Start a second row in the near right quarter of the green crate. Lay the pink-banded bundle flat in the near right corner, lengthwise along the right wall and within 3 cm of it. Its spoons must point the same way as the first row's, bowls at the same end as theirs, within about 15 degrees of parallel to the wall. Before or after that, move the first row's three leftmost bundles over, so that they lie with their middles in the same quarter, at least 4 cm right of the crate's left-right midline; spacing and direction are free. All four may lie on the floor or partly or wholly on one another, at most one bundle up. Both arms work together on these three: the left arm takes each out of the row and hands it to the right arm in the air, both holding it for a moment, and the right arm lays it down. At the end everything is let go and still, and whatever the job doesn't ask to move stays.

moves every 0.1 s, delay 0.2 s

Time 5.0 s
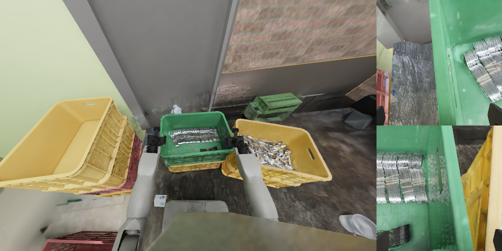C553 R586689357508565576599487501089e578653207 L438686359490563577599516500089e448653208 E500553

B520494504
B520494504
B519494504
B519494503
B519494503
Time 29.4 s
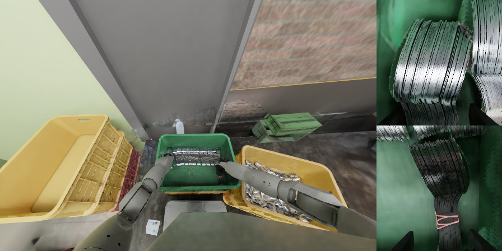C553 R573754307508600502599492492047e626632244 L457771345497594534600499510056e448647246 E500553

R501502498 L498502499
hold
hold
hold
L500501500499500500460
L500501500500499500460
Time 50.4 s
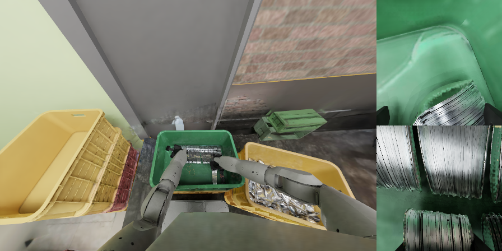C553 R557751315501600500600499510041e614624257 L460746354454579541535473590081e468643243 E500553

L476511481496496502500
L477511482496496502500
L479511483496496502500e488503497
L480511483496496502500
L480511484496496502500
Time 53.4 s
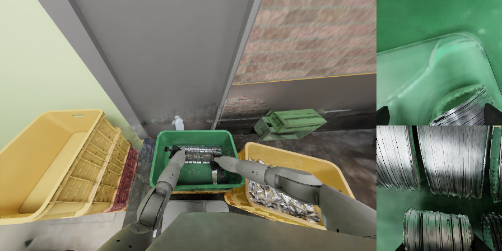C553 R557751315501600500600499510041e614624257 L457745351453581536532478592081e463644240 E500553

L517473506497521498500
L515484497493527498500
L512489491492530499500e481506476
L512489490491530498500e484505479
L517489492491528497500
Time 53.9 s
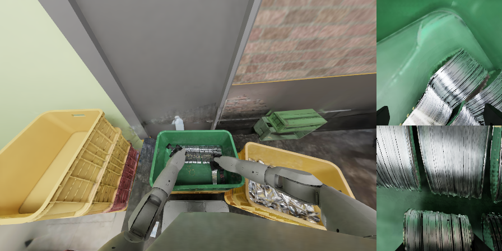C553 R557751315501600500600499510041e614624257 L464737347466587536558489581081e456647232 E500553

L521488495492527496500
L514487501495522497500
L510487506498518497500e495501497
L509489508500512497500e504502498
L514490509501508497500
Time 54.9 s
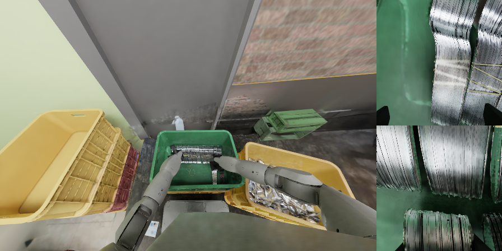C553 R557751315501600500600499510041e614624257 L469736335484595525591504541081e446648224 E500553

L510492513504502497500
L508494510503501498500
L505496507
L504499503
L502499503
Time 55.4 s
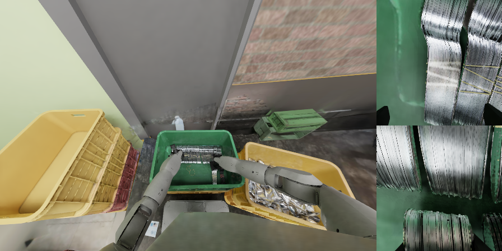C553 R557751315501600500600499510041e614624257 L470735336487595527592501540081e447648224 E500553

L500499503
hold
hold
hold
hold
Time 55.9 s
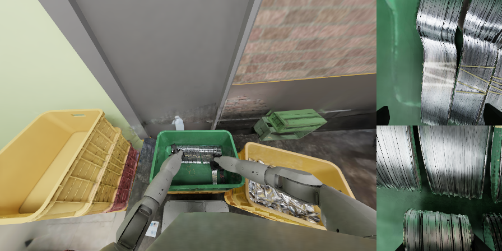C553 R557751315501600500600499510041e614624257 L471735337487595528592501540081e447648224 E500553

R500501500500500500514 L501503495498502501475
R500501500500500500512 L502505491496503502475
R500501500500500500511 L505510481493507503489
R502502499 L507514473490509504500
R502496497 L506515471490509505500e509503492
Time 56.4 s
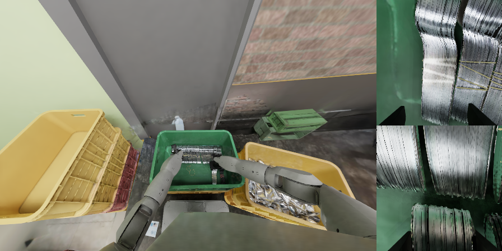C553 R557750315500600500599500510050e614624257 L472735336487596527592502538053e447648224 E500553

R502488497 L504513475491507504500e510503492
R502476498 L504511480493505502500
R504468500 L507509484495504501500
R504473502 L502506491498501501500
R505483502 L500504495
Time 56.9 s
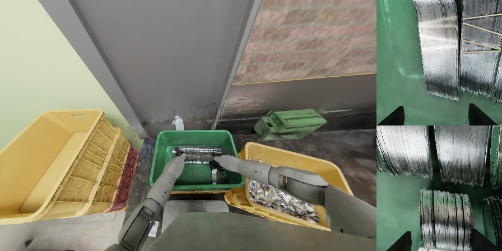C553 R555743314500600500599500510051e617622256 L475739326483597516596513523055e449648222 E500553

R504494499 L500504496
R504500498 L499504496
R503502498 L499504496
R503503497 L499503496
R503502498 L499503497
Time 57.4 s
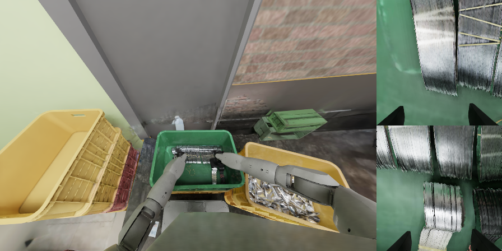C553 R556736316500600501599500510051e622619256 L475739325483597515597513523055e449648222 E500553

R502502498 L500502499
R501502499
R500502499
R500502499
hold
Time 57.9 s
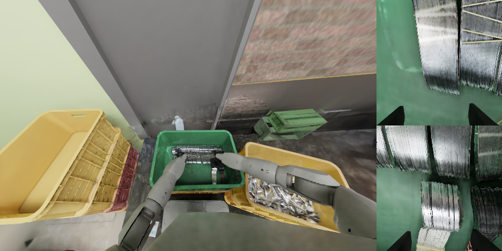C553 R556736316500600501600500510051e622619256 L475740324483597514596514523055e449648221 E500553

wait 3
L500508499
L500515496
L500520495
L501521496
L499516500
L499510503
L499507504
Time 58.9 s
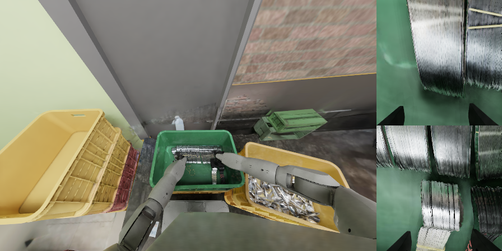C553 R556736316500600501600500510051e622619256 L475749320483598513596514523055e450648222 E500553

L500507504
L497506503500502500500
L494505503
L491502503500503500500e495501500
L486501502500504501500
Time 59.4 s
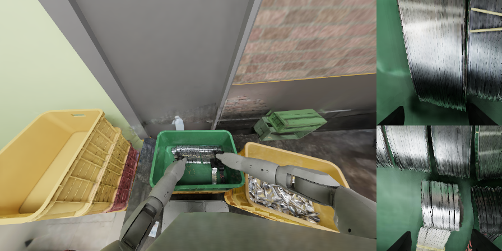C553 R556736316500600501600500510051e622619256 L475752321483598513597514522055e450648224 E500553

L484501501500506501500
L482501501500507501500
L480501501500507501500
L479500501500507502500
L477500501501507503500
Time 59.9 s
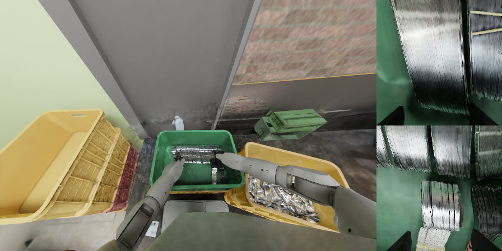C553 R556736316500600501600500510051e622619256 L473752322487598515599511512056e445647224 E500553

L478500502501507502500
L477500502500507502500e473495506
L476500502500507503500e472493509
L476499504501506503500
L477498505501505503500
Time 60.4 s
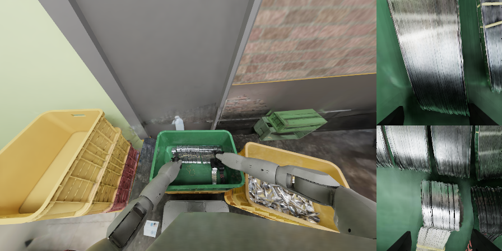C553 R556736316500600501600500510051e622619256 L469752321490598517599510500056e437646225 E500553

L487496504500500503500
L495493505500495503500e498500504
L503483509501493501500e498500502
L507475512502495499500
L506471526505497495500
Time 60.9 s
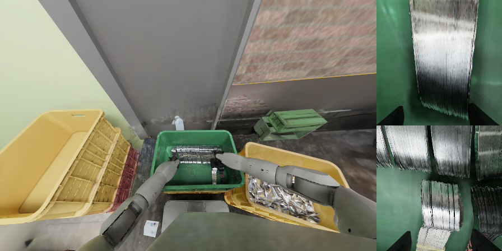C553 R556736316500600501600500510051e622619256 L463751321486598516599515499056e431644227 E500553

L505473534508498493500
L504477535509499492500
L499480535509499493500
L496485527506499496500
L496490518504499498500e487494512
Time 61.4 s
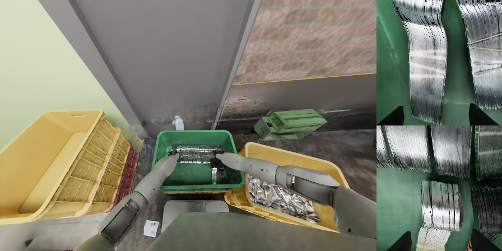C553 R556736316500600501600500510051e622619256 L467739334495597525600504505056e430643229 E500553

L499496509e489495508
L496498504
L495498504
L497500501
L498500501
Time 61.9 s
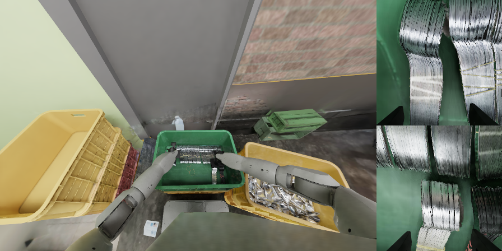C553 R556736316500600501600500510051e622619256 L467735340498596529600500506056e426642233 E500553

L498500501
L498500501
hold
hold
hold
hold
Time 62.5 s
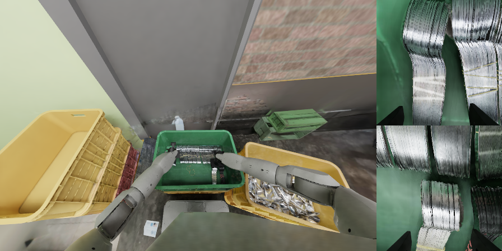C553 R556736316500600501600500510051e622619256 L467735340498595530600500506056e426642233 E500553

L497506506501499500500
L495512511
L492519517502497500500
L492523520503497500500
L499523513
L502521506
L503520502
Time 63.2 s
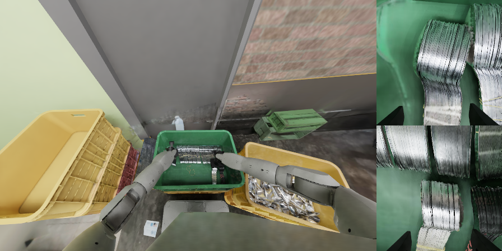C553 R556736316500600501600500510051e622619256 L462742347496594533600501509056e429641239 E500553

L503519501
L503516500
L504513500
L504508500
L504503501
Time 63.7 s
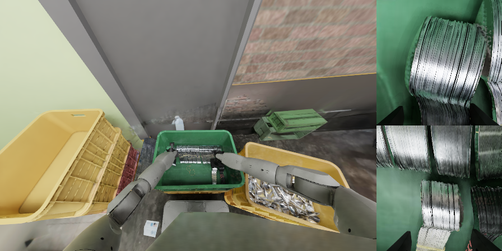C553 R556736316500600501600500510051e622619256 L462750348496594533600501510056e434641243 E500553

L503501501
L503501500
L504502500
L503502499
L503502499
L502502499
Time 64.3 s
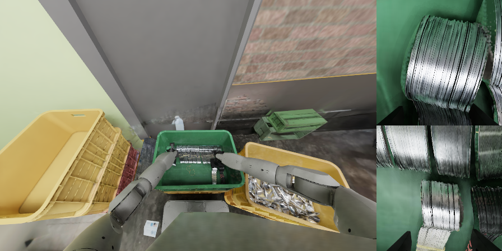C553 R556736316500600501600500510051e622619256 L462751348496594533600501510056e435641244 E500553

L501502500
hold
hold
hold
hold
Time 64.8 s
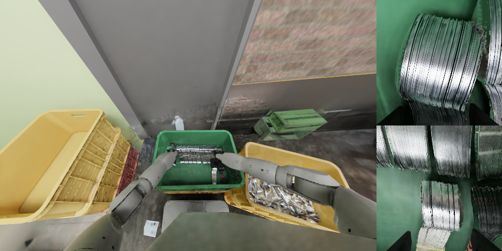C553 R556736316500600501600500510051e622619256 L463751348497594533600500510056e435641244 E500553

R495499503500500504526 L500501500500499500460
R491496505501499508526 L500501500500499500460
R482490511502496515514 L500501500500500500460
R476485517503495521500 L499501499500500500463
R471476523504494526500 L498493500500500500463
R469470526505493529500 L499485499500500500463
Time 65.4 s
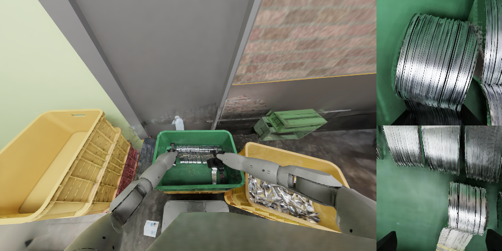C553 R549735316482598501597518514076e623618256 L463751348497594533600500510039e435641243 E500553

R472463524505493530500 L501469502
R475459521505493530500 L503457507503500498490
R480453520505494530500 L522455509505502487490
R483449519505494530500 L539461505506505478490
R490444517505494530500 L553468495506507471490
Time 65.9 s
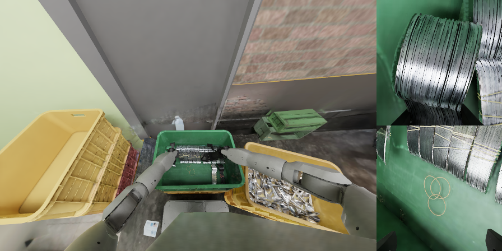C553 R531718324436577502574561527076e627614258 L464744344497595530600500510039e430641239 E500553

R494442514505493529500 L558471489506507468490
R501444512505494527500 L559463487506507466490
R505446511505495525500 L555454489507507465490
R507456508504496520500 L550444490508507464490
R507466506503497516500 L543440489508506466490
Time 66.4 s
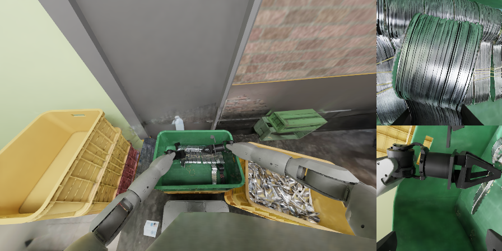C553 R524685330403525495521589540076e629610260 L492727338551579533585447496039e422641229 E500553

R505479504502498511500 L536435485507506466490
R503487503501498506500 L533431482507507465490
R501495502 L526430481506506466490
R501498502 L520430481506506467490
R501500502 L513438484506505472490
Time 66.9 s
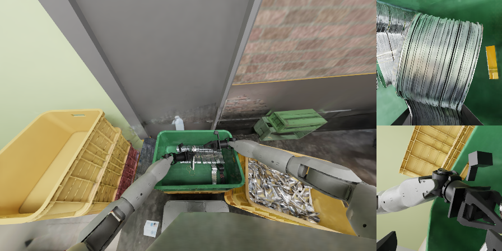C553 R527671332401503491499590544076e630609260 L510701327589536529542411483039e417640222 E500553

L509446488505504477490
L506459494503502483490
L504466497503501486490
L503476501503500491490
L502480503502500493490
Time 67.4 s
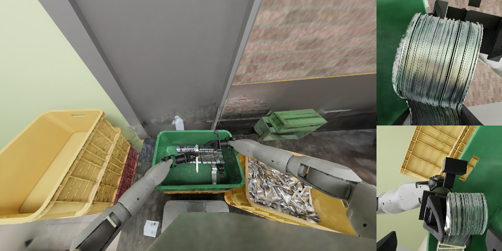C553 R527671332401503490499590544076e630609261 L516682319597503524509403477039e414640218 E500553

L501481504502500494490
L501481504502500494490
L501481505502500494490
L501481505502500494490
L501486504502500496490
L501492503
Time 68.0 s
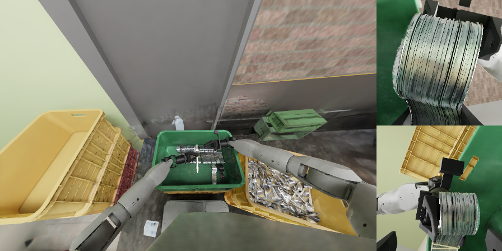C553 R527671332401503490499590544076e630609261 L516680319597499523505403476039e414640218 E500553

L500496502
hold
hold
hold
hold
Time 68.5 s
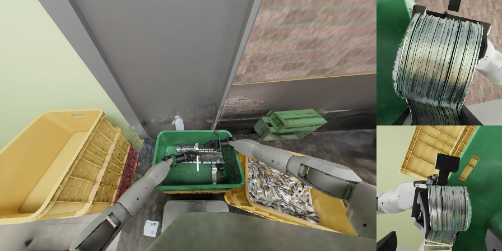C553 R527671332401503490499590544076e629609261 L516677320597496523502403475039e414640218 E500553

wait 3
R493504498
R486507495501501501500
R476510492
R470511489
R471508490
R475504493
R481502496
R484502497
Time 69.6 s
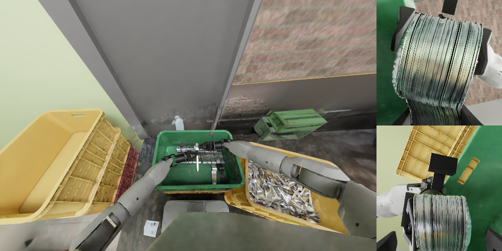C553 R517674331400504491499589546076e625613262 L516677320597496523502403475039e414640218 E500553

R489502496
R494501496
R498501498
R499502498
R498502498
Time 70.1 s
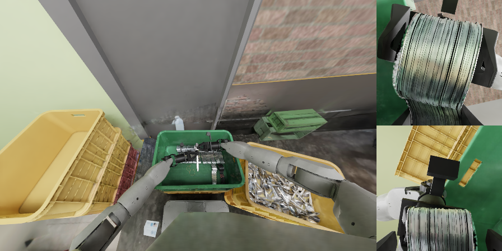C553 R512674330400503491499589546076e623614262 L516677320597496523502403475039e414640218 E500553

R499502498
R499502499
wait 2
R499501499500500500460
R499501499500500500460
R500501499500500500460
